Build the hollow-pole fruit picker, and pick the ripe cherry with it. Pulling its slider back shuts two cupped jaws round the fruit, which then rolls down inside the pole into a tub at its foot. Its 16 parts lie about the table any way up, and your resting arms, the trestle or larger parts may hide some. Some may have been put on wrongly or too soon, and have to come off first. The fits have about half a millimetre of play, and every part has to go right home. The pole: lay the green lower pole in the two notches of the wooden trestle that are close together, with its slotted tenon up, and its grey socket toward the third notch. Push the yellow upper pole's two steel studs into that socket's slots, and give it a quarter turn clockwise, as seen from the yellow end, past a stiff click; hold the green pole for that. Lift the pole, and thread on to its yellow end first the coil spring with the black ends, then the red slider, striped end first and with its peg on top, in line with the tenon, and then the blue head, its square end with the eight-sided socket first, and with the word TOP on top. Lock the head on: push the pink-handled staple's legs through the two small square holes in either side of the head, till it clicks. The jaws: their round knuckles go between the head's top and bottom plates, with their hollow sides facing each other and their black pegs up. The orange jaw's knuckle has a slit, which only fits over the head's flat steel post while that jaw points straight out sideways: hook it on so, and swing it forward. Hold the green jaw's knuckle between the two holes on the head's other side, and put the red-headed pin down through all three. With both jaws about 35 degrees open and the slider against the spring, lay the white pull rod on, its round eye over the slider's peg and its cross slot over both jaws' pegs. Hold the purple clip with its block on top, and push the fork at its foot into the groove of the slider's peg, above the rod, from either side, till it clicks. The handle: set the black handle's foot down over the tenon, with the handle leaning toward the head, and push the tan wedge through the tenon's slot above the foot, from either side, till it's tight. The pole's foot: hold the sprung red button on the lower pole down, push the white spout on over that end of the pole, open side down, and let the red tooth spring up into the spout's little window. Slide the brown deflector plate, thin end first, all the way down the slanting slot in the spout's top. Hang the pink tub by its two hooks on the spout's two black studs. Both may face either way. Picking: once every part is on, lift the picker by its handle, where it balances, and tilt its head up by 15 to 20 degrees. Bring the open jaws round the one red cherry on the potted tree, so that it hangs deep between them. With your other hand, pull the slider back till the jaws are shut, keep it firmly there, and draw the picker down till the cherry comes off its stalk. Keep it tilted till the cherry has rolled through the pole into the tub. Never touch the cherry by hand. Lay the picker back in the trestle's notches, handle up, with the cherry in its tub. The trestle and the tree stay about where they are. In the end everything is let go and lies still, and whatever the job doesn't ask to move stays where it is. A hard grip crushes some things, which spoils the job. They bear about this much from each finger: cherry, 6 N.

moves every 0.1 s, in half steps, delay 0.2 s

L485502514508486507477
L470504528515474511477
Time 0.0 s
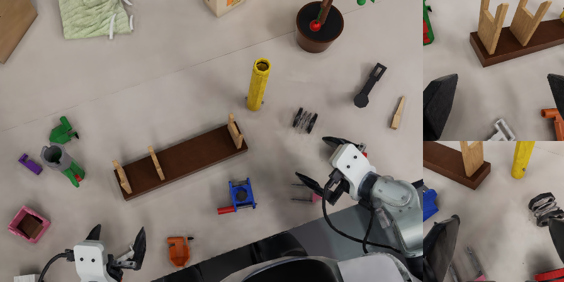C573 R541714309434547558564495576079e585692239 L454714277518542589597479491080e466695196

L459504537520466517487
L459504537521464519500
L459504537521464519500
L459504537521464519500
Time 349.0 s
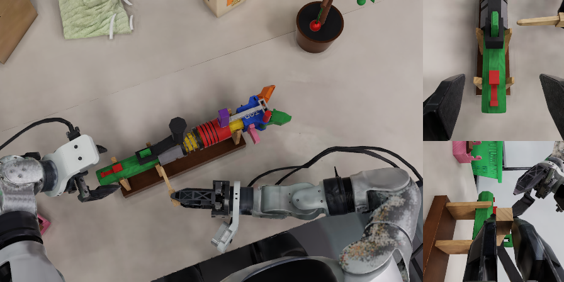C573 R477704288400500505501400504012e568689286 L454698300566570526539497408066e441653249

R492484493500498506490
R495484496502498507490
R496486494
R495486496
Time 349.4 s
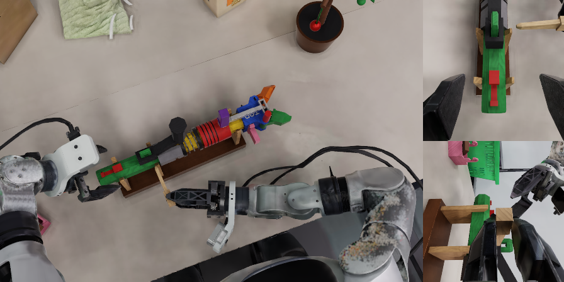C573 R475704288400498505502400504012e566689287 L454698300566570526539497408066e441653249

R494484494
R496486494
R497490495
R499494497
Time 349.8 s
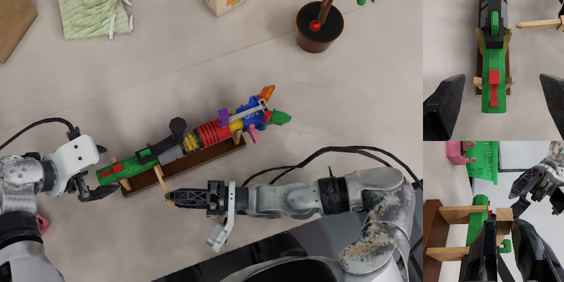C573 R475703288400496504504400504012e566689287 L454698300566570526539497408066e441653249

hold
hold
hold
hold
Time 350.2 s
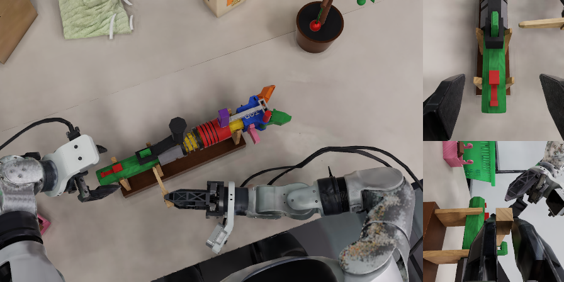C573 R475702287400496504505400503012e566689287 L454698300566570526539497408066e441653249

R494498504501502498490
R489498509
R489498509501504498490
R491504514
R494506519
R494506517
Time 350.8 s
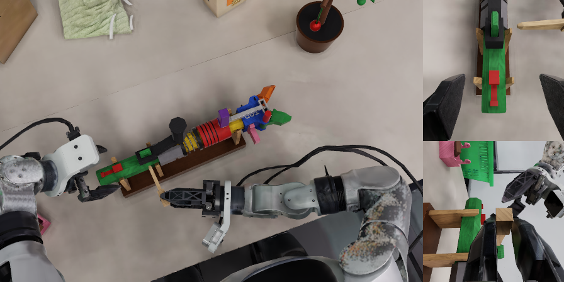C573 R473701288400495504505400502012e565689287 L454698300566570526539497408066e441653249

R498504512
R500504506
R501504504
R501504504
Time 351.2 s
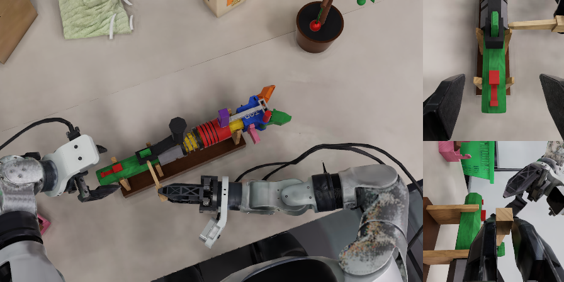C573 R472701290400496505505400501012e564689288 L454698300566570526539497408066e441653249

R501504504
hold
hold
hold
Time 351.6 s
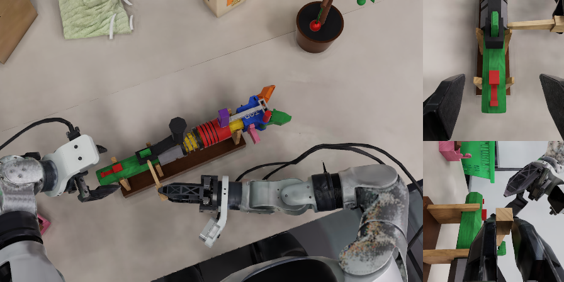C573 R472702290400496505504400502012e564689288 L454698300566570526539497408066e441653249

hold
R499502502500502500507
R499504502
R499504504
R499504504
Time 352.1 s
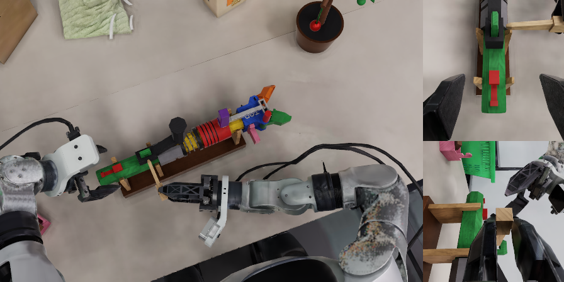C573 R472702291400496506504400502013e564689288 L454698300566570526539497408066e441653249

R499504504
R499502504
R497500503
R497500503
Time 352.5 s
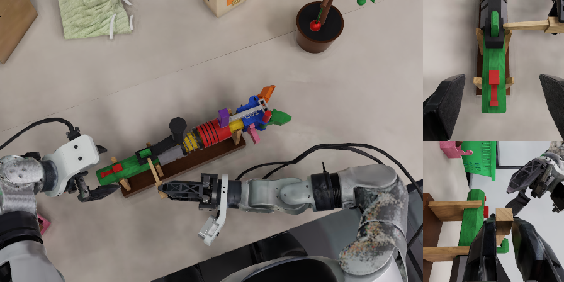C573 R472702292400496506504400502013e563689288 L454698300566570526539497408066e441653249

R496500505
R498500506
R497500510
R494500513
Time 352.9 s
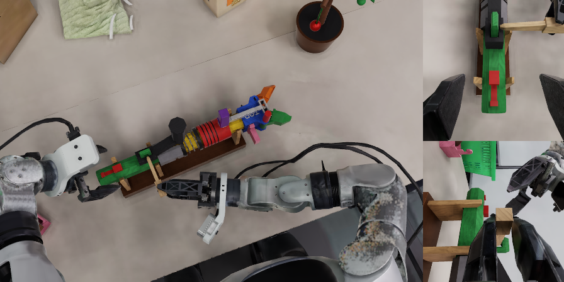C573 R472702292400496506504400502013e563689288 L454698300566570526539497408066e441653249

R494502513
R494502513
R495502515
R496502513
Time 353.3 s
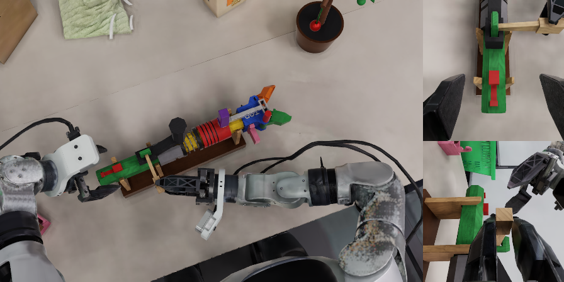C573 R471702294400496506504400502013e562689289 L454698300566570526539497408066e441653249

R496502513
R495502515
R495502515
R495502515
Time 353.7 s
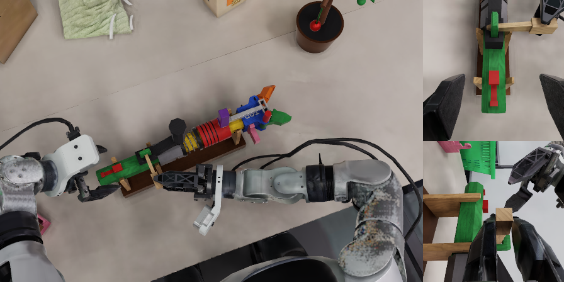C573 R470702296400496506504400502013e561688290 L454698300566570526539497408066e441653249

R494502517
R495502515
R495502515
R494502517
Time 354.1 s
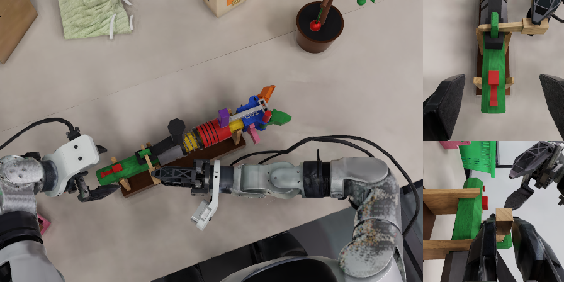C573 R469702298400496505504400502013e559688291 L454698300566570526539497408066e441653249

R494504517
R500500500500500500500
R500500500
hold
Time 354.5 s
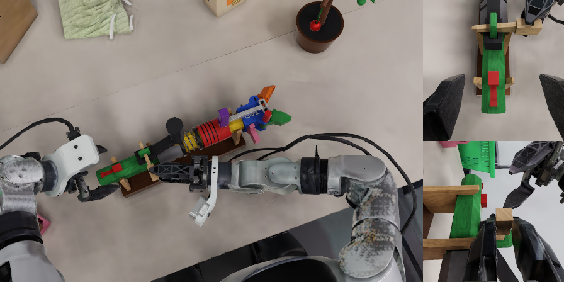C573 R468702299400495505505400502013e558688291 L454698300566570526539497408066e441653249

hold
hold
R499500502500500500514
R499500502500500500512
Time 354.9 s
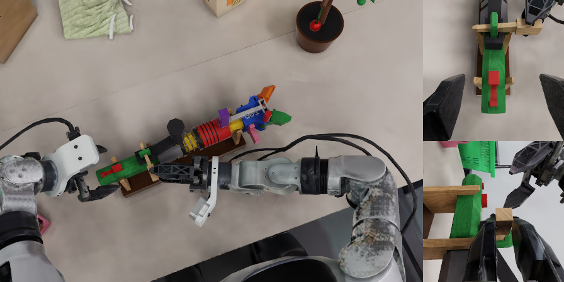C573 R468702299400495505505400502013e558688291 L454698300566570526539497408066e441653249

R499500502500500500507
hold
hold
hold
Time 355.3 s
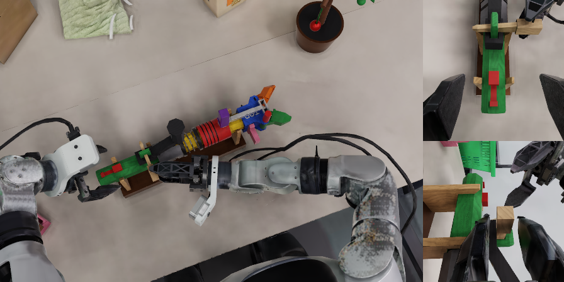C573 R468703300400495505505400502024e560687291 L454698300566570526539497408066e441653249

R524500497
R543500497
R551500493
R528498490
R524498491
R523500493
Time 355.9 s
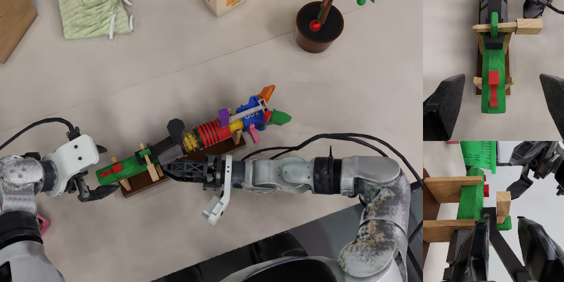C573 R475703300400496506505400503024e564686290 L454698300566570526539497408066e441653249

R527502494
R521502492
R519502494
R519502494
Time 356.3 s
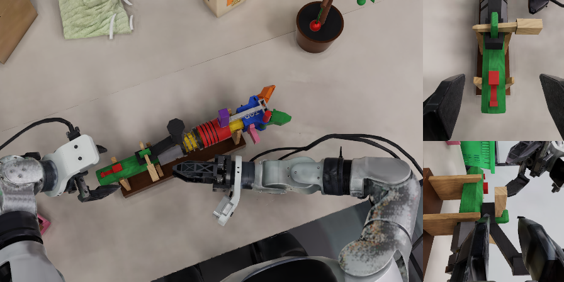C573 R479703300400495506505400503024e568685289 L454698300566570526539497408066e441653249

R518502495
R519502494
R513502494
R508504496
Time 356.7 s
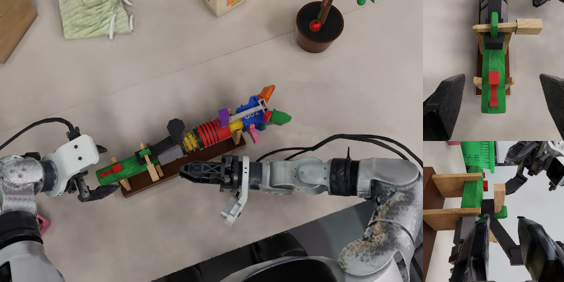C573 R482702299400495506505400503024e570684288 L454698300566570526539497408066e441653249

R503504497
R503504497
R504506499
R504506499
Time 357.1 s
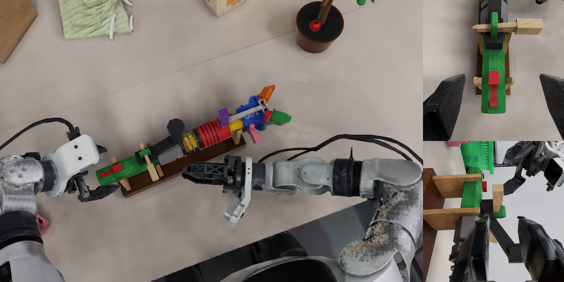C573 R482702299400494505506400503024e571683288 L454698300566570526539497408066e441653249

R503504499
hold
hold
hold
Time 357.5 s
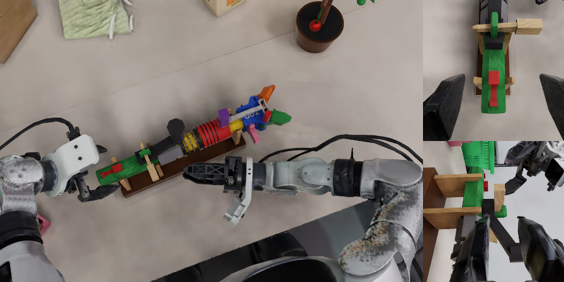C573 R483703299400495505505400503024e571683288 L454698300566570526539497408066e441652248

L519494500505500512506
L536488499507500525506
L552490494506500533500
L552504489502500532500
L535510488499500523500
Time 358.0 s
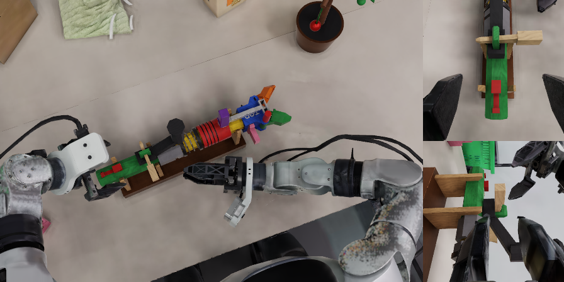C573 R483703299400495505505400503024e571683288 L458694301558576531539507408071e441648245

L527516494499500516500
L523516501500500513500
L524514504502500513500
L520512504503502511500
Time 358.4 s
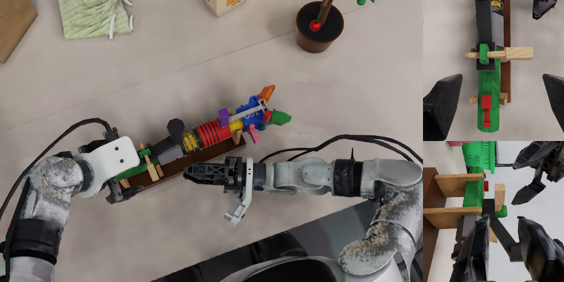C573 R483703299400495505505400503024e571683288 L464696300549581532540512409071e442644243

L513512504502502507500
L511514506
L509516505
L511514506
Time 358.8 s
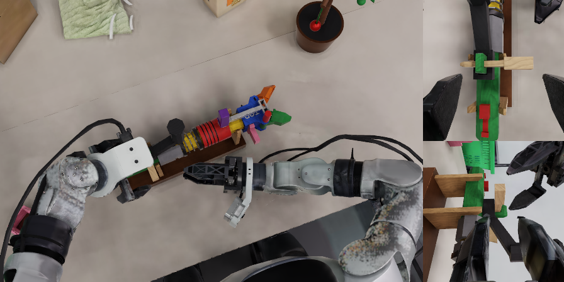C573 R483703299400495505505400503024e571683288 L467698301545583533539514409071e442643244

L509510505
L508506502
L506500502
L506500502
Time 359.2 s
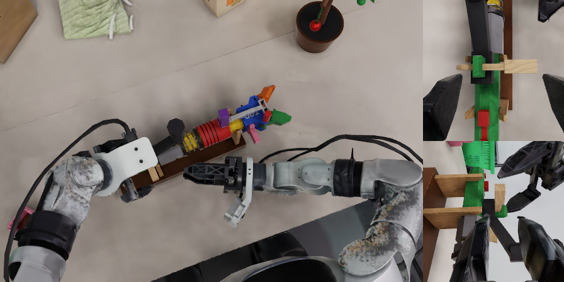C573 R483703299400495505505400503024e571683288 L467701302544584532539514409071e443643245

L504500501
L504500501
L504498501
hold
hold
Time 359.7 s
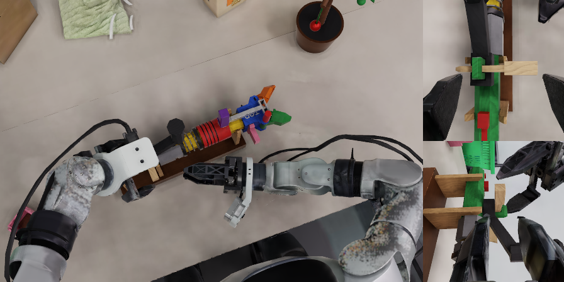C573 R483703299400495505505400503024e571683288 L468701302545583532538515409071e443644246

hold
hold
L504500501500500500495
L508500502500500500495
L506500502
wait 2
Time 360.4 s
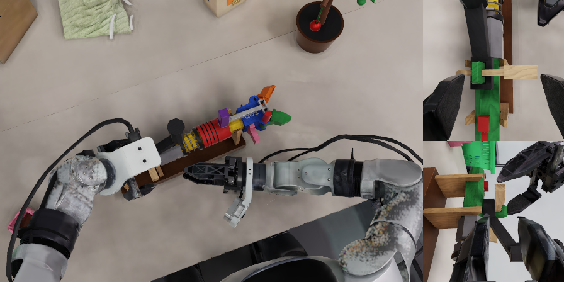C573 R483703299400495505505400503024e571683288 L469701302545584532538515409067e443644246

hold
L502498501498498499494
L502498501500498500494
L500498500500500500488
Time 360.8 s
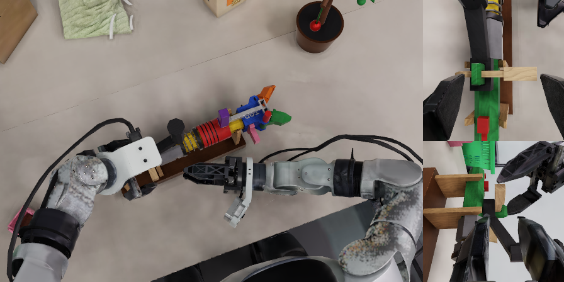C573 R483703299400495505505400503024e571683288 L469701302545584532538514409065e443643246

L500500500500500500488
L500500500500500500488
L500500500500500500488
L499500497498500499488
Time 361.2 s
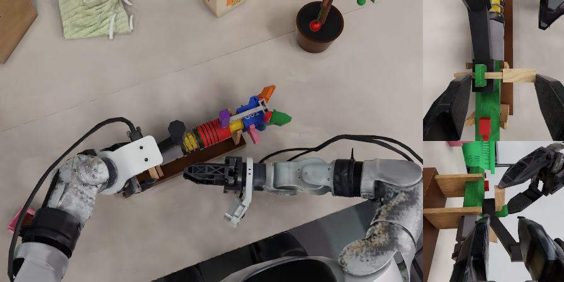C573 R483703299400495505505400503024e571683288 L469700302544583533539515409053e443643246

L501500498498500499494
L501500498498500499494
L501500498500500500494
L501500498500500500504
